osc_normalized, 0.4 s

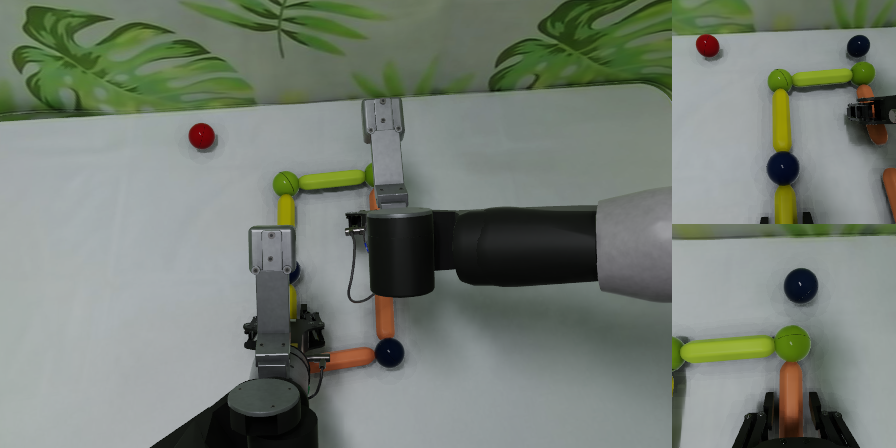R 492 -60 15, 51 -5 -86, -11 -99 0, 33. L 377 71 18, 63 -7 -77, -11 -99 0, 32. Camera 115 49 830, 42 -6 -91, -14 -99 0

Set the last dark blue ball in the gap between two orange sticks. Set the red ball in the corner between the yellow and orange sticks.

[-0.003, -0.003, 0.116, 0.000, 0.000, 0.000, 0.06, -0.003, 0.000, 0.119, 0.001, -0.001, -0.001, 0.05]
